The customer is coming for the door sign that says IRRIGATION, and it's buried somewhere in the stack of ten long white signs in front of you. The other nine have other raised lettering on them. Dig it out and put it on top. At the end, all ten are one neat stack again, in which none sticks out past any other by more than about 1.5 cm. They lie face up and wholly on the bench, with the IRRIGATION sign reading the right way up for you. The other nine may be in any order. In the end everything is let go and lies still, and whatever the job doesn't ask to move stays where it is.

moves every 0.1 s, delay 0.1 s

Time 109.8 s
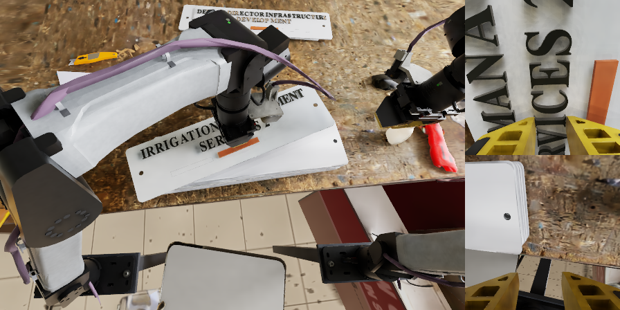C568 R584602305481598497597519513032 L506612306503600504535503406022

L515511490496512504490
L512512490496511504490
L508511492496508504490
L505512493496507504490
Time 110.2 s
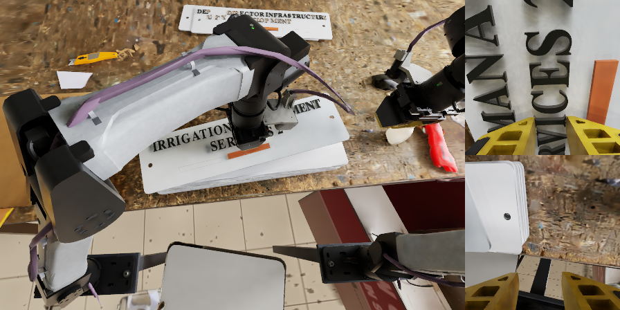C568 R584602305481598497597519513032 L513612304503600504524503403022

L504513493496506504490
L505514493496506504490
L506515492497506504490
L507515493497506504490
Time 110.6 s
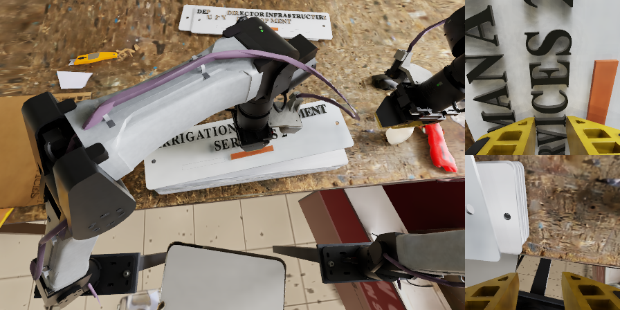C568 R584602305481598497597519513032 L515613304502600503519503402022

L505514493497505503490
L503513495497503503490
L500512496497502503490
L499511497497502503490
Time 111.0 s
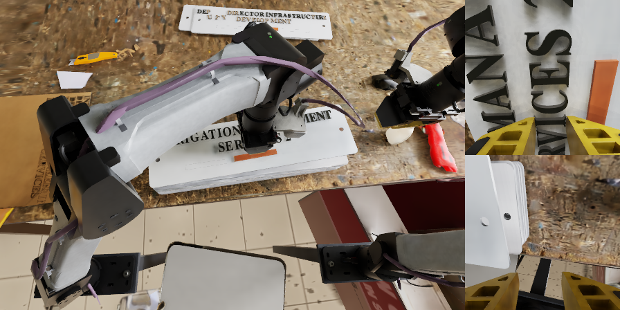C568 R584602305481598497597519513032 L517614303502600503516502401022

L499511497497501503490
L499511496497501503490
L498511496497501503490
L498510496497501503490
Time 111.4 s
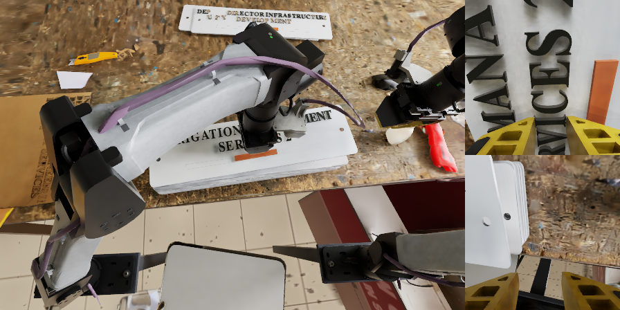C568 R584602305481598497597519513032 L517614303502600502515502401022

L498507496498501502490
L499503497
L500500498
hold
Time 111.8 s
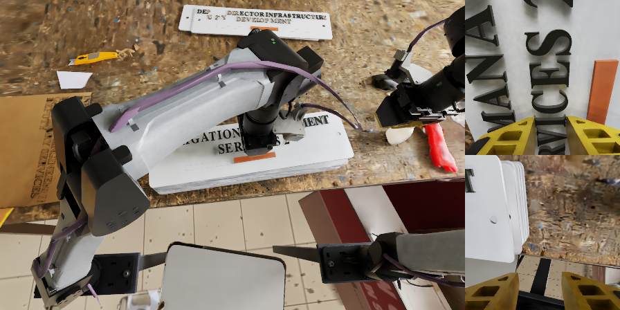C568 R584602305481598497597519513032 L517617302500600501514501401022

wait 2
L499504499
L499507499
L499508499
L501506501
L503505502
L504504503
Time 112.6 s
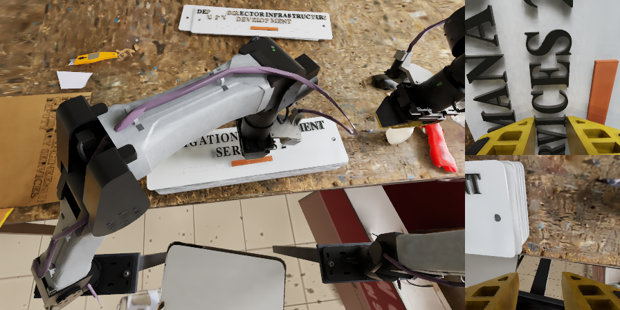C568 R584602305481598497597519513032 L515620301497600499514499401022

L503504502
L503502502
L503503502
L503502502
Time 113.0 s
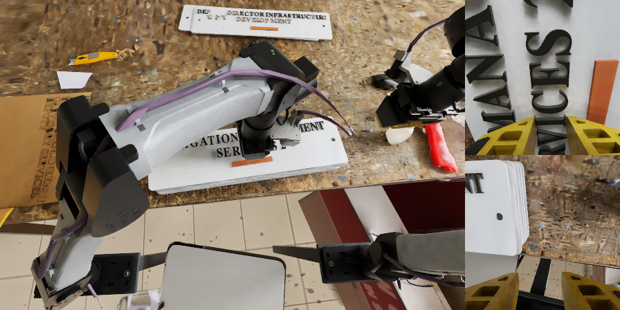C568 R584602305481598497597519513032 L516621301498600500514500401022

L503502502
L503502502
L503502502
L503502502
L503502502
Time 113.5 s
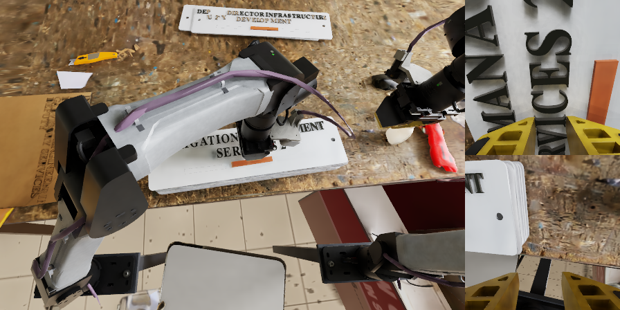C568 R584602305481598497597519513032 L516621301498600500514500401022

L502502501
L501502500
L501502500
L502502500
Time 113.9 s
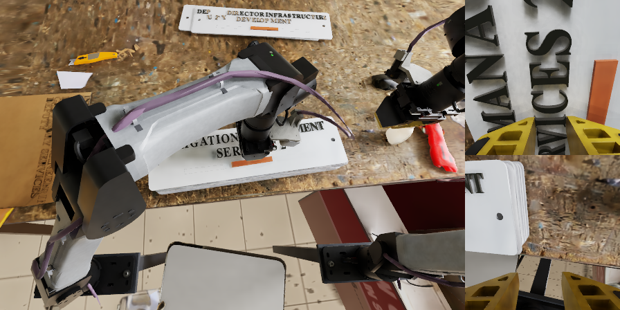C568 R584602305481598497597519513032 L516621301498600501514501401022

L502502500
L502502500
L502502500
L502501500
L502501500
L502501500
L502501500
L502501499499500500514
L502500498499500500506
L501500498
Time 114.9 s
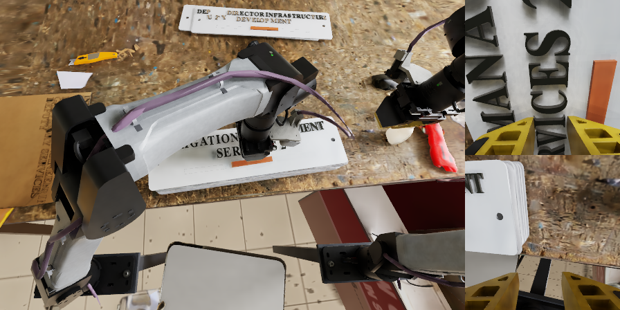C568 R584602305481598497597519513032 L516621301500600500514500401028

L497500501
L495496501501499503500
L495493501501499503500
L491485500501499503500
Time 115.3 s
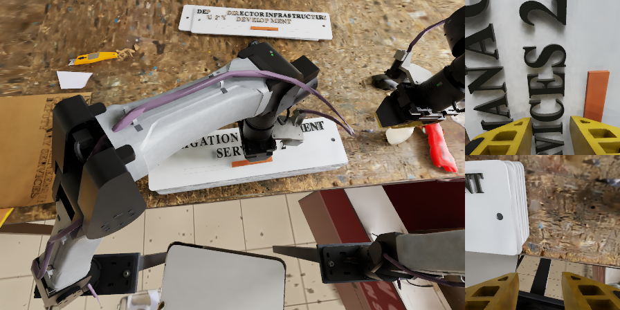C568 R584602305481598497597519513032 L518621301502600499514499401028

L485478499502499504500
L473469496501498505500
L462460492501496505500
L464460492502496504500
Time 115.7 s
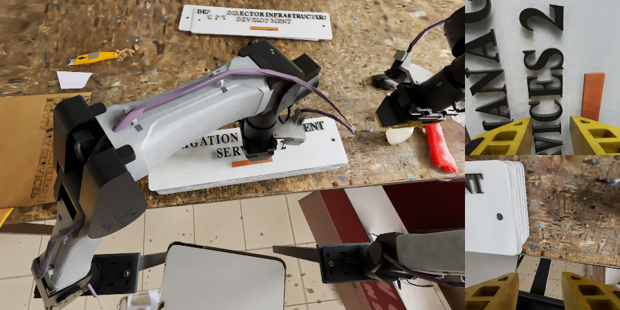C568 R584602305481598497597519513032 L518620301503600498514498401028

L456457491502493504500
L452460491502490504500
L447465489501488505500
L444466488501486505500
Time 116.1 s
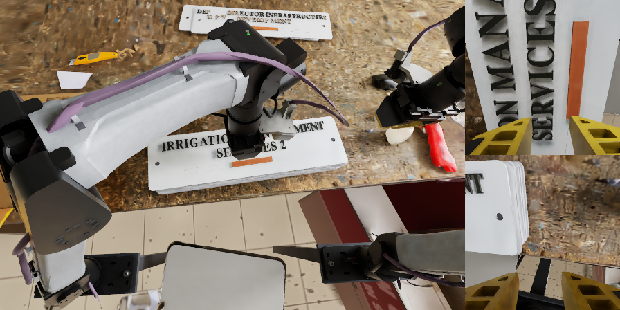C568 R584602305481598497597519513032 L509611299504600499518498402028

L444467488502485505500
L445470487502485505500
L444472486502485505500
L443475486501485505500
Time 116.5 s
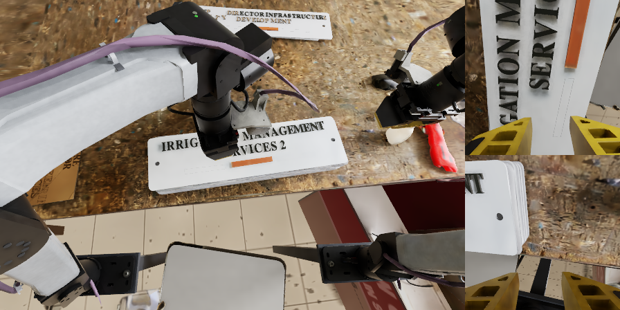C568 R584602305481598497597519513032 L496604296504600499530498405028

L443477486501485505500
L443478485501485506500
L442479484501485506500
L443481483501485506500
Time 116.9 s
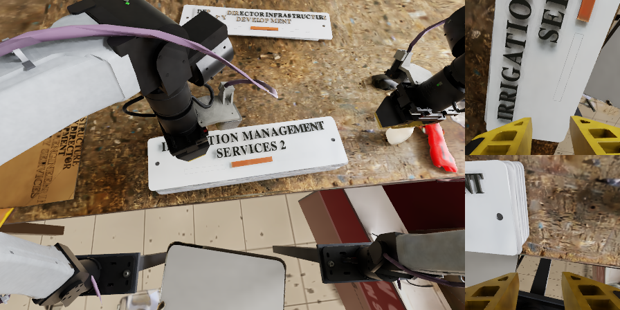C568 R584602305481598497597519513032 L483600294504600500542498409028

L445483483500486506500
L451486484500488506500
L457488485500490506500
L462490485500491506500
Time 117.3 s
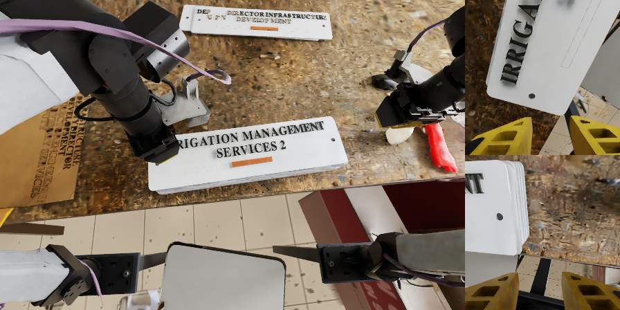C568 R584602305481598497597519513032 L470596292505600500552498415028

L468491486500493506500
L471492487500494506500
L473492487499495506500
L473493487499495506500
